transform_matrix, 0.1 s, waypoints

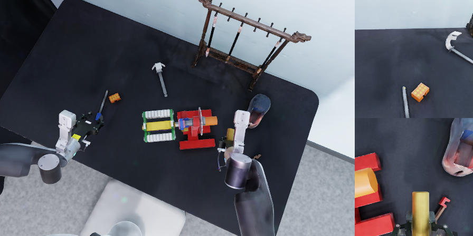R 546 -194 68, 48 13 -87, 30 -95 2, 24. L 380 289 75, 83 10 -54, 12 -99 -1, 37. Camera 321 -96 1029, 21 11 -97, 48 -88 0
right matrix: 0.827 0.299 0.475 0.546 0.269 -0.954 0.133 -0.194 0.493 0.018 -0.870 0.068; gripper: 0.024
left matrix: 0.540 0.116 0.834 0.380 0.052 -0.993 0.104 0.289 0.840 -0.013 -0.542 0.075; gripper: 0.037

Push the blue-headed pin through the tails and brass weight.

right matrix: 0.825 0.299 0.479 0.546 0.263 -0.954 0.144 -0.195 0.500 0.007 -0.866 0.068; gripper: 0.000
left matrix: 0.535 0.176 0.826 0.368 0.091 -0.984 0.151 0.291 0.840 -0.005 -0.543 0.049; gripper: 0.039
